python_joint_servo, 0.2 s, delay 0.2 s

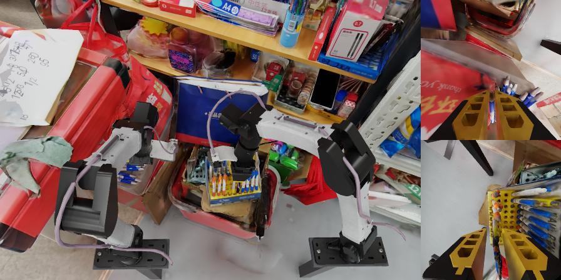R joints 46 119 90 -63 -23 -51, 219 10 63, -31 25 -92, 95 15 -28, 24. L joints -9 86 50 -42 -9 83, 291 293 64, 24 14 -96, -97 3 -24, 6. Camera -158 87 959, 49 0 -87, -1 -100 0
right.servo_j([0.796, 2.076, 1.562, -1.100, -0.403, -0.894])
right.gripper.move(0.024)
left.servo_j([-0.163, 1.503, 0.881, -0.727, -0.164, 1.451])
left.gripper.move(0.006)

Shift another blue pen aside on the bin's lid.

right.servo_j([0.796, 2.076, 1.567, -1.102, -0.401, -0.901])
left.servo_j([-0.163, 1.479, 0.879, -0.728, -0.162, 1.451])
left.gripper.move(0.001)
